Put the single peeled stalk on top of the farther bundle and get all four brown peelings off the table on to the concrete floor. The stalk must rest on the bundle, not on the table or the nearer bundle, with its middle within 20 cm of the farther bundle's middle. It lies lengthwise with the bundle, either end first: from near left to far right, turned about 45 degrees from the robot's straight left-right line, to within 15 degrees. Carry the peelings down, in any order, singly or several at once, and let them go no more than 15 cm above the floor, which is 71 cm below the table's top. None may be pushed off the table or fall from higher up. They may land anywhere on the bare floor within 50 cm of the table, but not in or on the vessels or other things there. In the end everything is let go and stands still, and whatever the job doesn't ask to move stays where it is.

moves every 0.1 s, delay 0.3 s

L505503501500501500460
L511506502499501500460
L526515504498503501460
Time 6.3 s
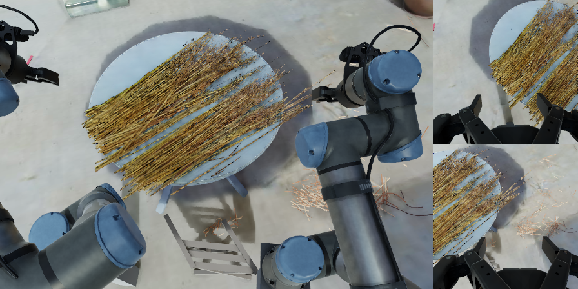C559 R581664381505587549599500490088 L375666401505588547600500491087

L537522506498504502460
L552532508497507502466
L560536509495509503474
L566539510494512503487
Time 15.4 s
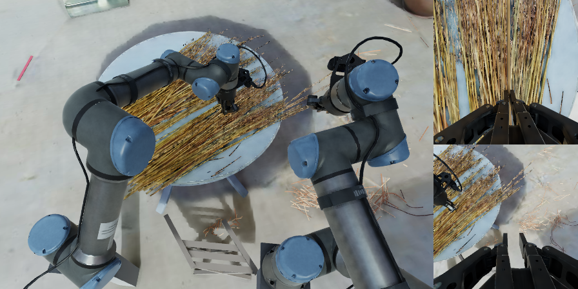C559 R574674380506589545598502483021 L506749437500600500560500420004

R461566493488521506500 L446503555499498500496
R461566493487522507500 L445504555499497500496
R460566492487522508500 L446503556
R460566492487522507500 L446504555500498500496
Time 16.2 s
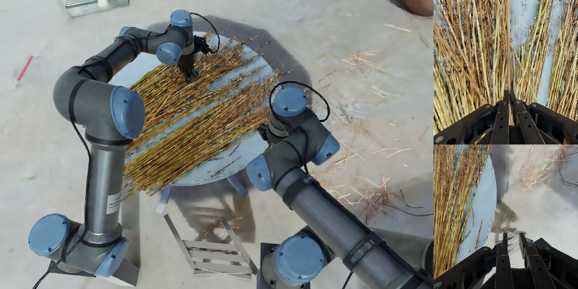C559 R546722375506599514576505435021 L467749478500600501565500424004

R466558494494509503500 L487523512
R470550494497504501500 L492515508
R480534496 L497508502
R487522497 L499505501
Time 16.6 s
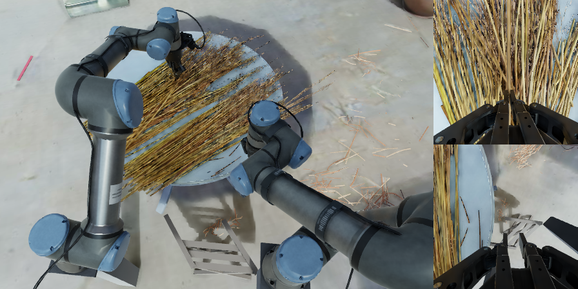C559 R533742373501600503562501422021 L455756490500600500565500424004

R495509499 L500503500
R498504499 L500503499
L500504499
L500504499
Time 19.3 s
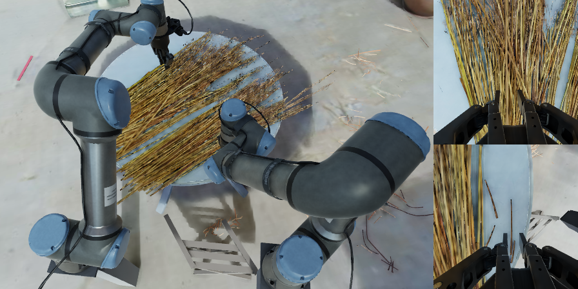C559 R513760387500600500559500419021 L445735486500600500565500424030

R499507500
R499514500
R499526499500501500500
R499532499
R500527499
R500516499
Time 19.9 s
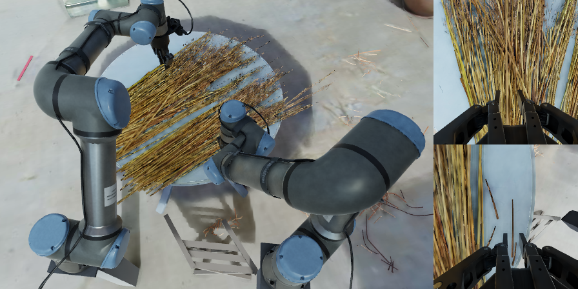C559 R512763387500600500559500419021 L445735486500600500565500424030

R500506499
R500504499
R500502499
R500501498
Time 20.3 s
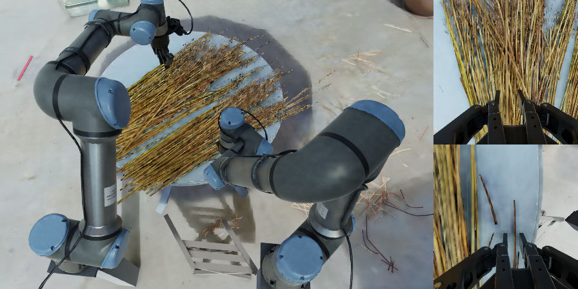C559 R512771387500600500559500419021 L445735486500600500565500424030

R501501498
hold
hold
hold
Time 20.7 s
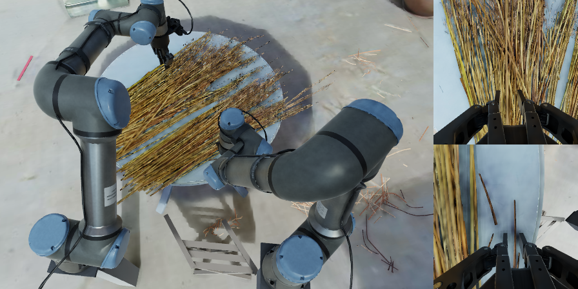C559 R512771387500600500559500419021 L445735486500600500565500424030

R500500500500500500479
R500500500500500500479
R500500500500500500481
hold
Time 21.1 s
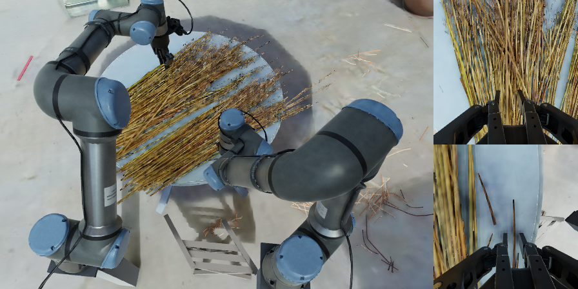C559 R512772387500600500559500419020 L445735486500600500565500424030

R500497500
R500494500
R500487500
R499483501
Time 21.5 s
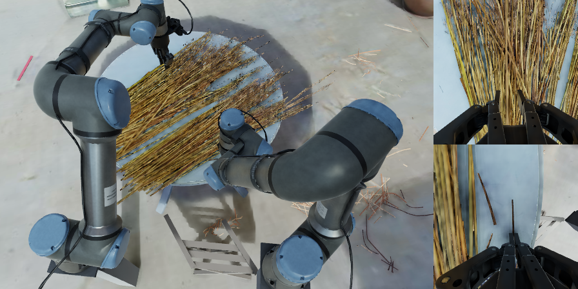C559 R512772387500600500559500419002 L445735486500600500565500424030

R499483501
R499486502
R499492501
R499496501
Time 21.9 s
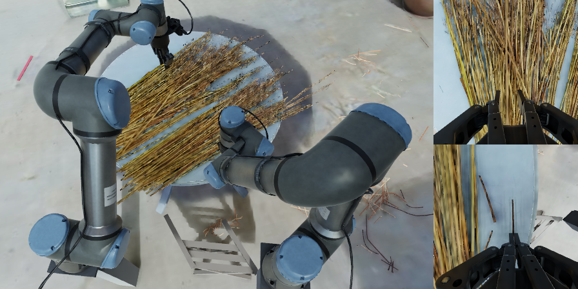C559 R512767386500600500559500419002 L445735486500600500565500424030

hold
hold
R505499499
R511499497
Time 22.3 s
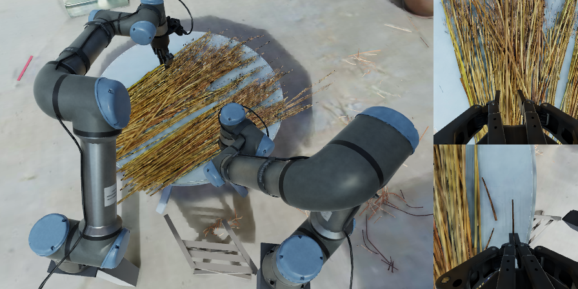C559 R512765386500600500559500419002 L445735486500600500565500424030

R529498491
R542498487
R559497482
R567497480
R573497477
R573497477
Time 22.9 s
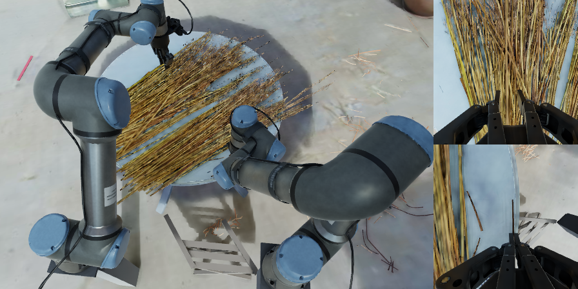C559 R524764383500600500559500419002 L445735486500600500565500424030

R573503477
R573508477
R568524478
R563534480
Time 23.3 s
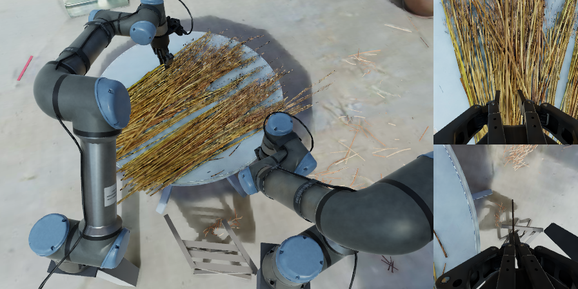C559 R550763375500600500559500419002 L445735486500600500565500424030

R551552484499501500498
R542561486
R528571489
R521574491
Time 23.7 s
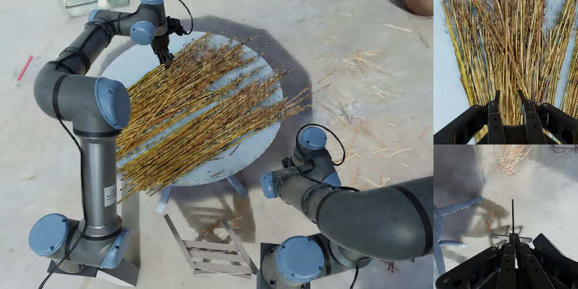C559 R572770368500600501559500419002 L445735486500600500565500424030

R514576494
R513577494
R512577496
R513577495
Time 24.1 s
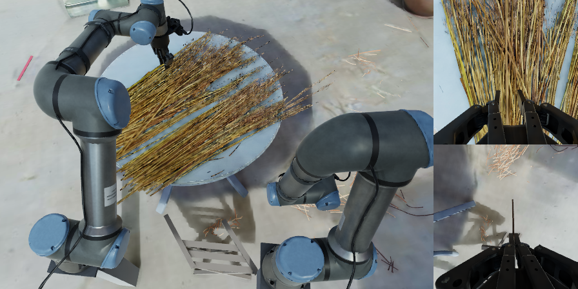C559 R585797364500600500558500418002 L445735486500600500565500424030

R512577495
R512577495500501500498
R512577495
R512577494
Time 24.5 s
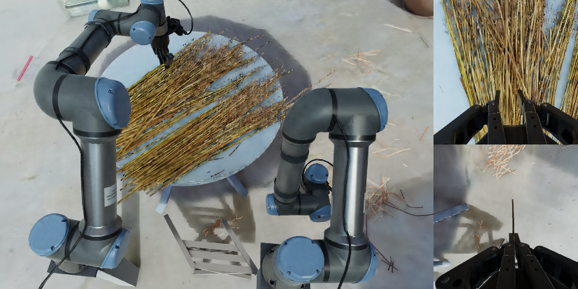C559 R589825363500600500558500418002 L445735486500600500565500424030

R512577494
R512577494
R512576495
R512576495
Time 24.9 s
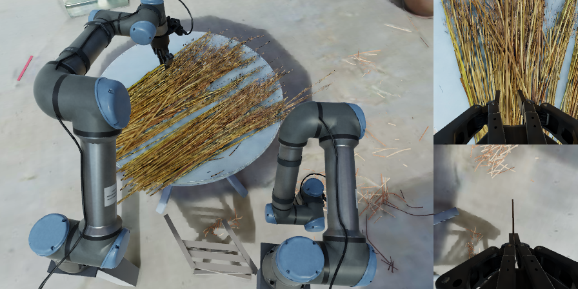C559 R594853361500600500557500418002 L445735486500600500565500424030

R512577495
R512577493
R511577493
R511576493
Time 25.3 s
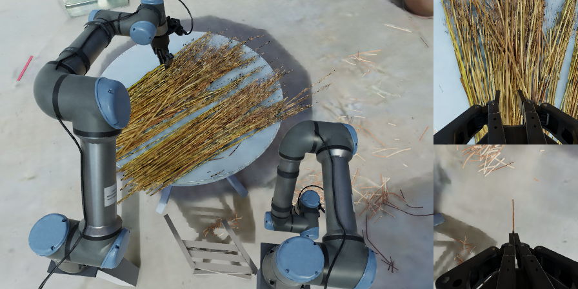C559 R598881360500600500557500418002 L445735486500600500565500424030

R510568494
R509559494
R505540496
R503527496
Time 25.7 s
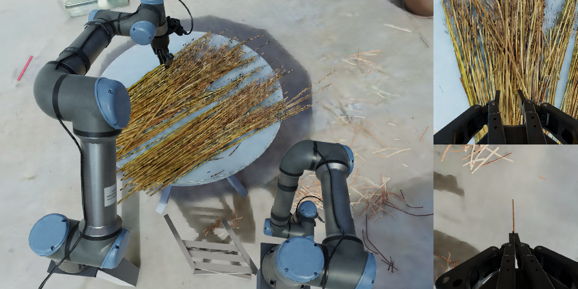C559 R603909359500600500557500418002 L445735486500600500565500424030

R501512497
R501506498
R500501498
R499501498
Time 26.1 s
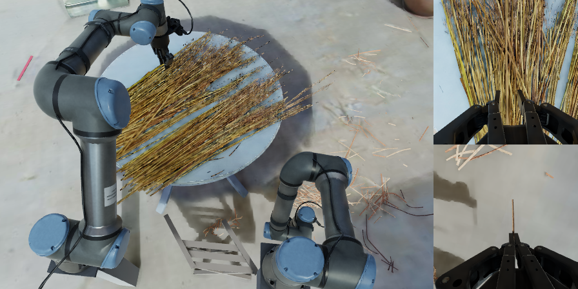C559 R605923358500600500557500418002 L445735486500600500565500424030

hold
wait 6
R500500500500501500519
R501500500500501500519
R499493501500501500518
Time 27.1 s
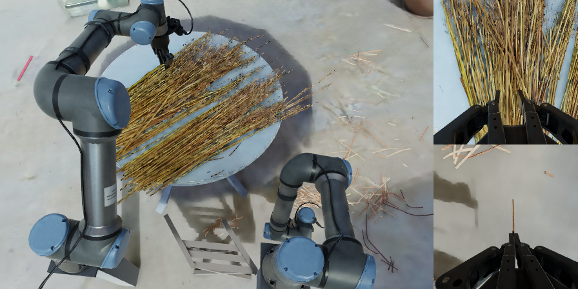C559 R605924357500600500557500418002 L445735486500600500565500424030

R498486501500500500506
R494466502
R493452504
R489433504
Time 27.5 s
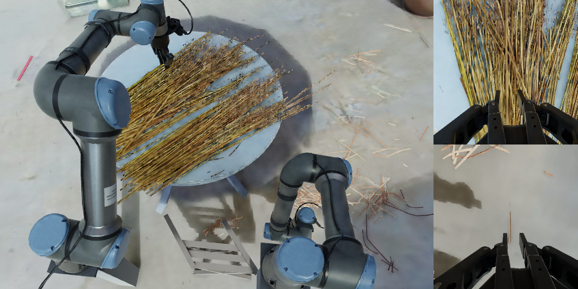C559 R605923357500600500556500417021 L445735486500600500565500424030

R488426505500501500500
R487419505
R487419505500502500500
R487419505
